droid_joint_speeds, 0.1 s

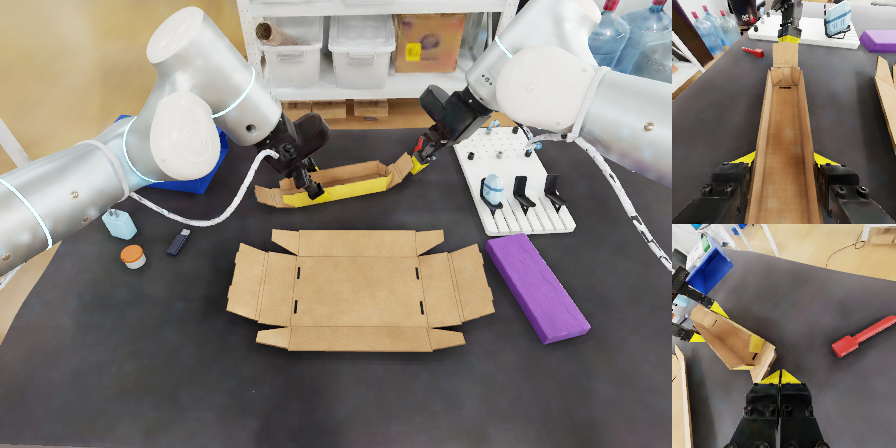R joints -10 -76 36 54 -52 23 -11, 828 -122 25, -2 55 -84, 65 -63 -43, 0. L joints 26 -70 -41 64 65 28 53, 786 68 16, 12 -49 -87, -97 -23 0, 53. Camera 173 35 595, 67 0 -75, -1 -100 -1

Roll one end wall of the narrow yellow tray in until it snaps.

[0.16, -0.10, -0.06, -0.25, 0.15, -0.18, 0.67, 1.00, 0.00, 0.00, 0.00, 0.00, 0.00, 0.00, 0.00, 0.48]
